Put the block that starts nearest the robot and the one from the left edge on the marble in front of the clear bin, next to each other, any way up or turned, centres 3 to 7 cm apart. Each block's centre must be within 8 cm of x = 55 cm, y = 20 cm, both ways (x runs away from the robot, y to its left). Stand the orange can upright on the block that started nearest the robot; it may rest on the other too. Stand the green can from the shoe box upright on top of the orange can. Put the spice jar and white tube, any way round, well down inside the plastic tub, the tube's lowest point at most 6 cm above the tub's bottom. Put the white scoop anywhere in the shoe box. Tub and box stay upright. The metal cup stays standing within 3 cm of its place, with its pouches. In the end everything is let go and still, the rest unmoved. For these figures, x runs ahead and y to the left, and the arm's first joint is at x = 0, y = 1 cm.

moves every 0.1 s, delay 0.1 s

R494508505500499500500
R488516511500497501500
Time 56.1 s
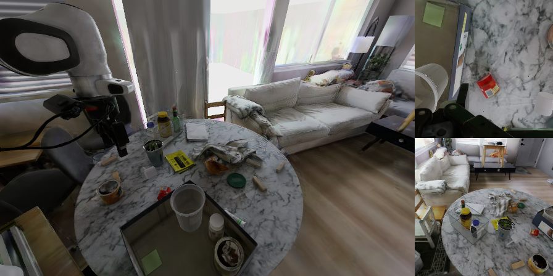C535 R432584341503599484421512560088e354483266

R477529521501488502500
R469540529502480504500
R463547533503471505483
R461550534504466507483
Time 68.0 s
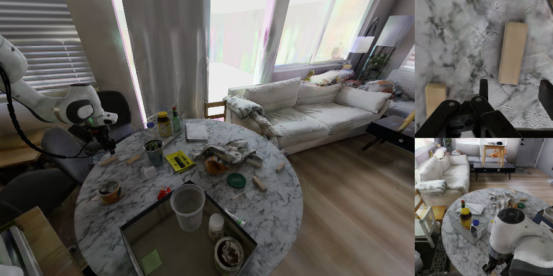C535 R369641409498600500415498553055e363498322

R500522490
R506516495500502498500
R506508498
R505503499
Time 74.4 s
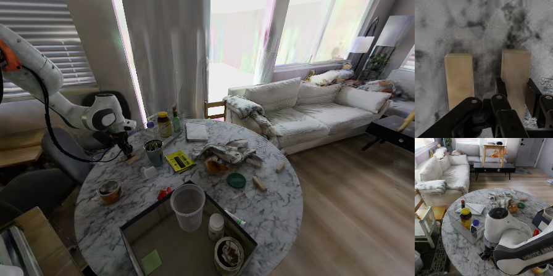C535 R390653418500600499420500560024e370509334

R503499502501497500490
R503499502
R503499502
R503500501
R503500501
R503500501
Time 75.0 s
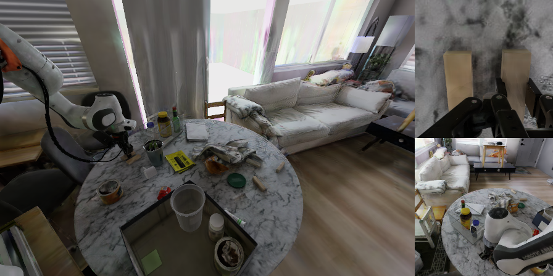C535 R390653418500600500420500560024e370509334

R503500501
R503500501
R503500500
R503500500
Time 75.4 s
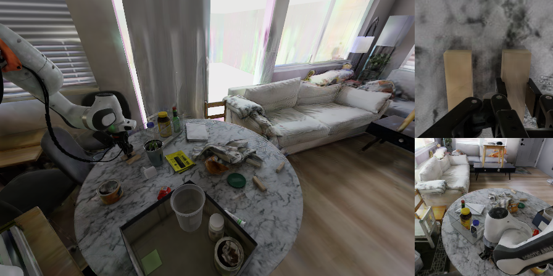C535 R390653418500600500419500559024e370509334

R502500500
R502500500
hold
hold
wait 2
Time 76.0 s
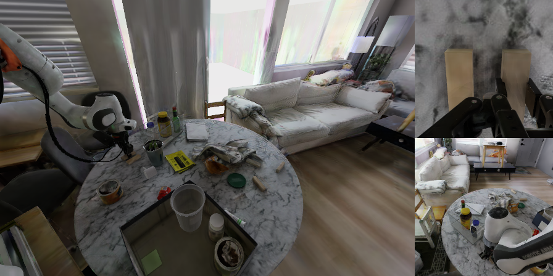C535 R390653419500600500419500558024e370509334

hold
hold
hold
hold
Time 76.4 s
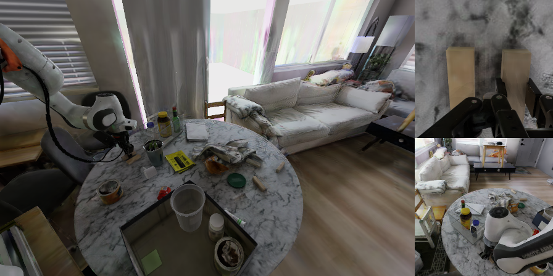C535 R391653419500600500419500558024e370509334

hold
R499500499500500500514
R499500499500500500512
R499500499500500500512
hold
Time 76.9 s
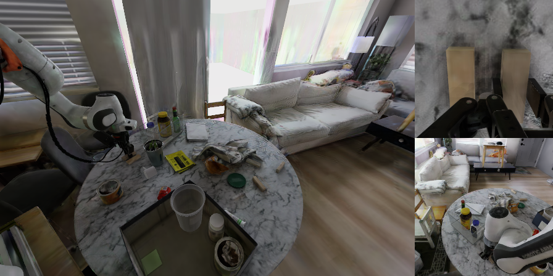C535 R391653419500600500419500558036e370509334

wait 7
R500488498
R501476497
R504466477500503500500
R508459456500505500500
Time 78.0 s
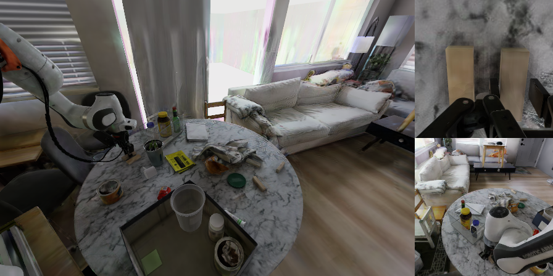C535 R391651419500600502419499558036e370507331

R512457429499509501500
R515457412499511501500
R515458403499513501500
R514459400500515500500
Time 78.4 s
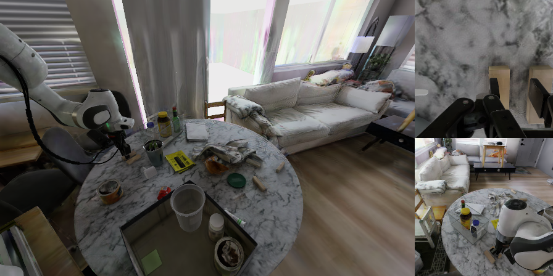C535 R397640396499600500425500566036e370495316

R513460401501515500500
R512460401501515499500
R512460402501514499500
R512460403501514499500
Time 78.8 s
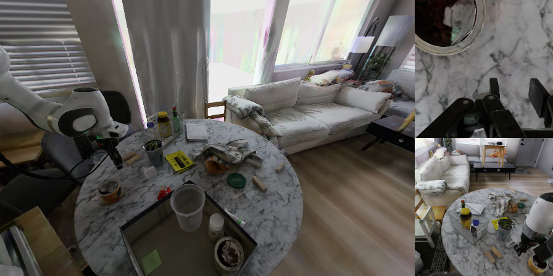C535 R401633373499600499433500574036e370487296

R510475412501512499500
R509489421501510500500
R504507446500507499500
R502520469500504499500
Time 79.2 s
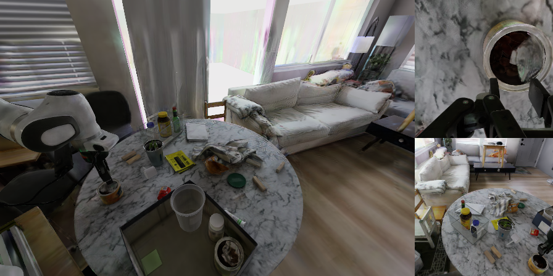C535 R404629349498600501441498581036e368483277

R501517488
R503512496
R506506499
R506502501
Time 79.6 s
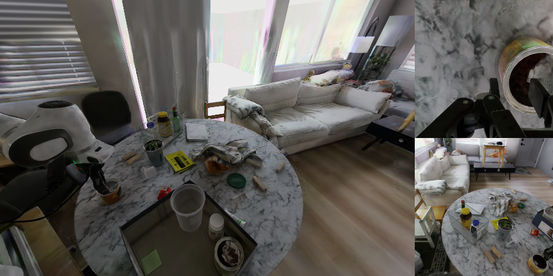C535 R403633346498600501442498581036e368483276

R506500501
R506500501
R506500501
R506500501
R506500501
R506500501
R506500501
R505500501
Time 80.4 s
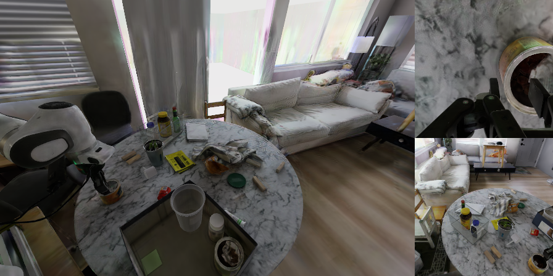C535 R404633346499600501442499581036e368483276

R504499502
R502499501
hold
hold
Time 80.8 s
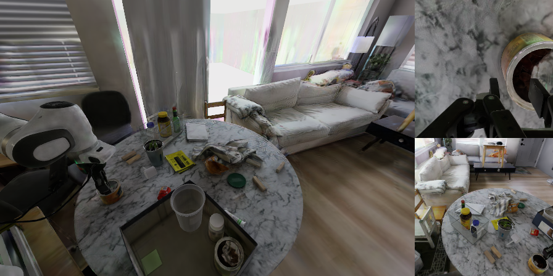C535 R405633347500600501442499582036e369483278

hold
R500508499
R501517499
R501522499
R500525499
R498521499
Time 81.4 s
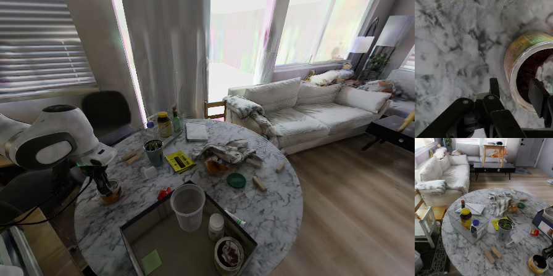C535 R406637346500600500443500582036e370484282

R497515501
R498510502
R498507503
R499504503
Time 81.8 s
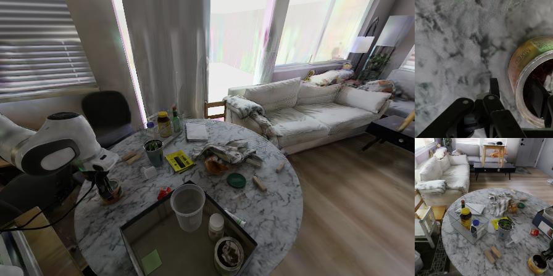C535 R405641346501600500443501582036e372484287

R498502502
R498501502
R498500502
R498500502
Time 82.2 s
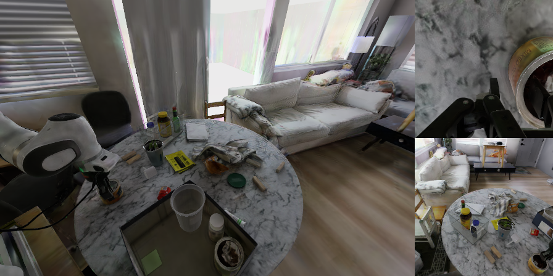C535 R405642346501600499443501582036e372485288

R498500502
R498500502
R498500502
hold
hold
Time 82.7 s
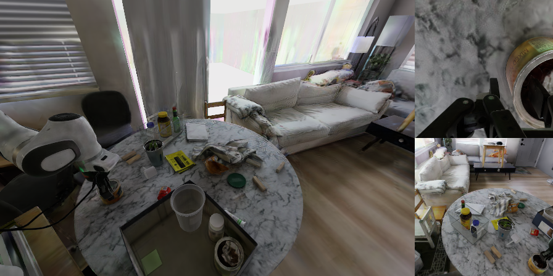C535 R405642346500600500443500582036e372485288

hold
hold
R501500500500500500464
R500500500500500500464
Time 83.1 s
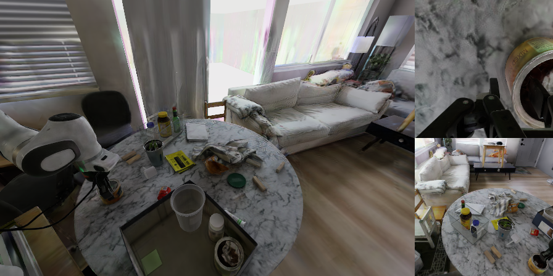C535 R405642346500600500442499582028e372485289

R500500500500500500468
R500500500500500500477
R500500500500500500487
R500500500500500500495
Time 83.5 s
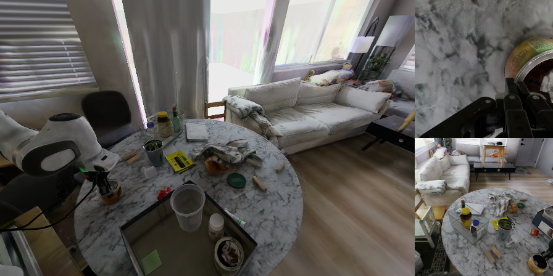C535 R405642346500600500442499582005e372484288

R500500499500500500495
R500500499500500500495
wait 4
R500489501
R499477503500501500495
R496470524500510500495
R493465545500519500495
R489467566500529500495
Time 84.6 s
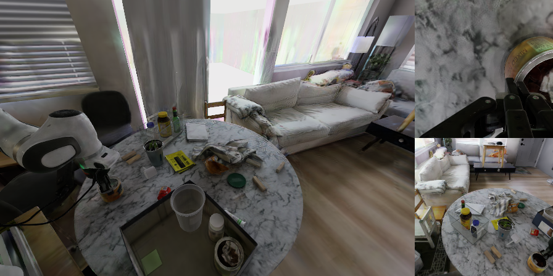C535 R405637351500600501448499585005e371484287

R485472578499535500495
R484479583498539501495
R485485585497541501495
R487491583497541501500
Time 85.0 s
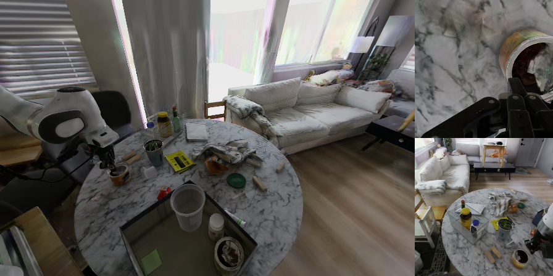C535 R400627378500600504485496599000e369486294

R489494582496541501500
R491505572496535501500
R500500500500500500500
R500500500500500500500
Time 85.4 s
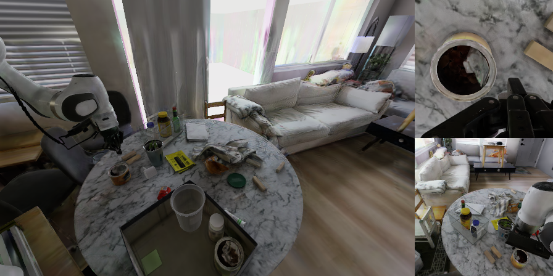C535 R398627395501600503510497599000e370488303

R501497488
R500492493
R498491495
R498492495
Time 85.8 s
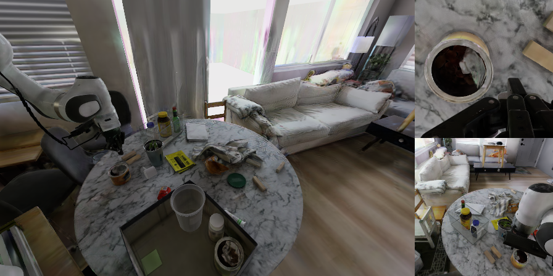C535 R399627394500600503508497600000e370489304

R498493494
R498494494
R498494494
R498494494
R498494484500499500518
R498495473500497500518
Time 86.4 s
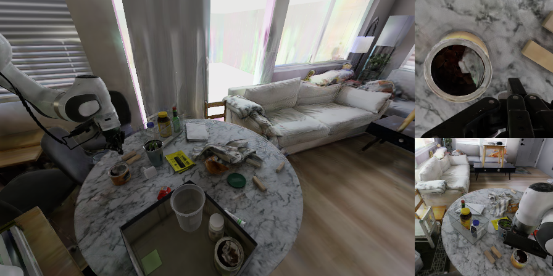C535 R399627393500600503508497600008e370488302

R499496455500493500532
R500497441499489500524
R500501436499487500515
R500504437500487499506
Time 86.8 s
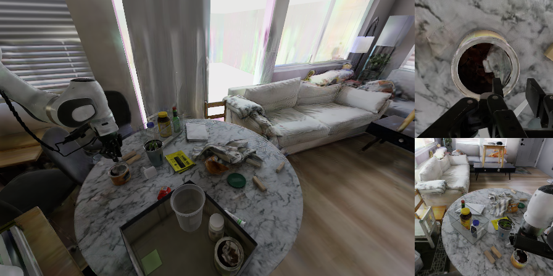C535 R399628381499600501500499600037e369487298

R500510451501490499500
R500515465501494498500
R500511480500496498500
R501506490500497498500
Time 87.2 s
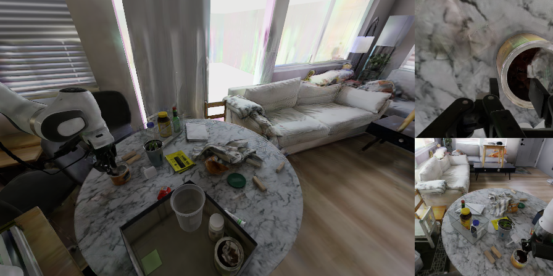C535 R398632369499600502493498600037e369485292

R503501496
R503499498
R503499498
R503499497
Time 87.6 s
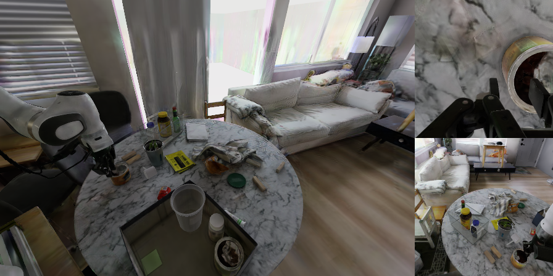C535 R398633368499600502492498600037e369485292

R503499497
R503499497
R503499497
R503499497
R503499497
R502499498
hold
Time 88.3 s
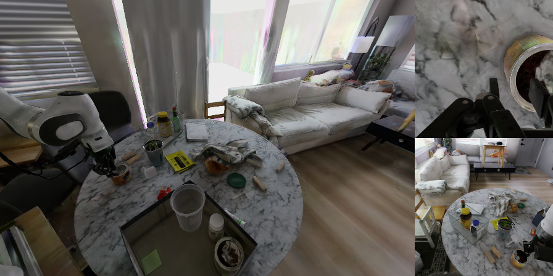C535 R399633368500600501490499600037e369485292

hold
hold
R499499500
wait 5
R498507503500502500500
R498516505499502500500
R498522505
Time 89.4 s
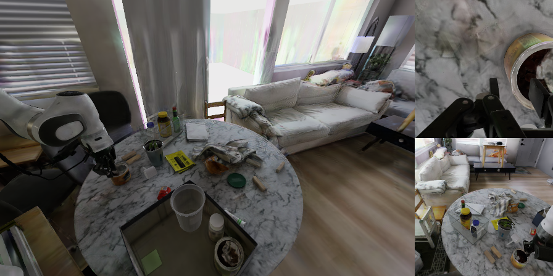C535 R399633368500600502491498600037e369485292

R499527504
R500525503
R500521504
R501516504
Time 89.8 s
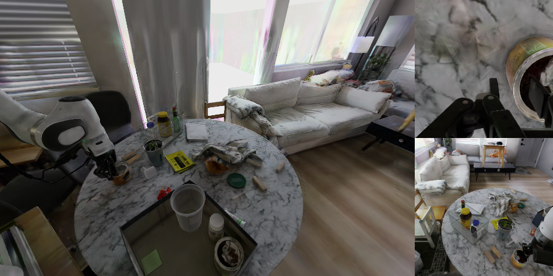C535 R399639368501600501491499600037e370486296

R501512505
R501509506
R501507506
R501506506
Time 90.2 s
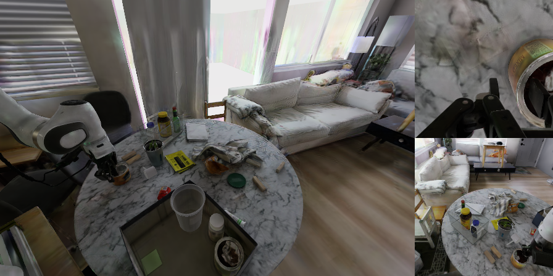C535 R399640367501600501491499600037e371487299

R501506506
R501506506
R501506506
R501505505
R500504505
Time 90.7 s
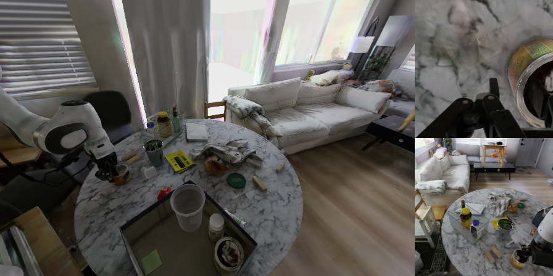C535 R399641368501600501491499600037e371487299

R500504505
R500504505
R500504505
R501504505
R501504505
R501503504
R500503504
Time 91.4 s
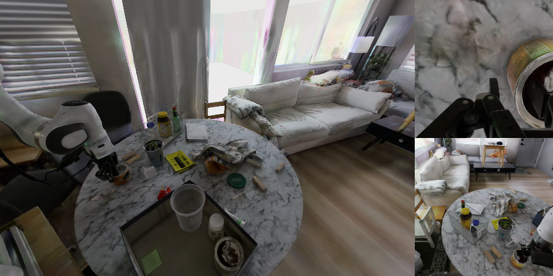C535 R399641368501600501492499600037e371487300

R500502503
R500502503
R500502503
R500502503
R500502503
R500502502
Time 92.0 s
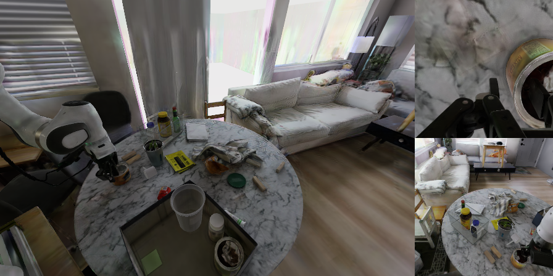C535 R399641369500600501492499600037e371488300

R500502501
hold
hold
hold
